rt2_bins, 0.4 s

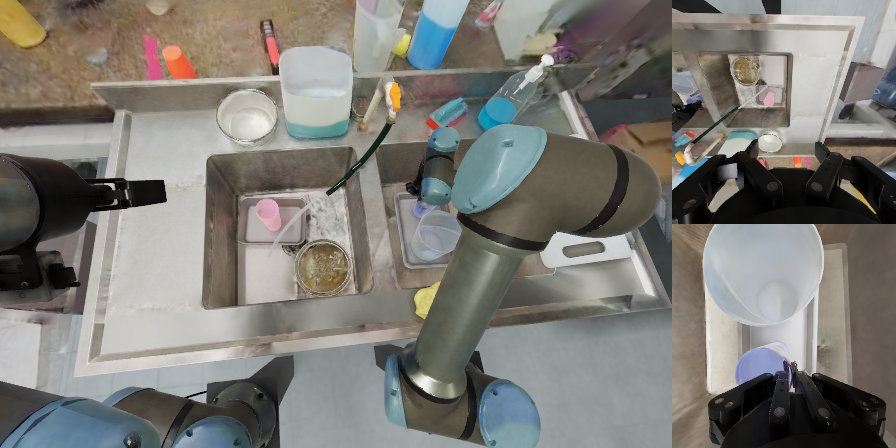R 572 -332 143, -9 -10 -99, 4 99 -10, 7. L 379 303 712, 46 1 -89, 2 100 2, 88. Camera 188 57 1087, 31 -8 -95, -10 -99 5

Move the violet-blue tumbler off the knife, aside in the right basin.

0 128 128 159 128 128 128 255 128 128 128 128 128 128 0
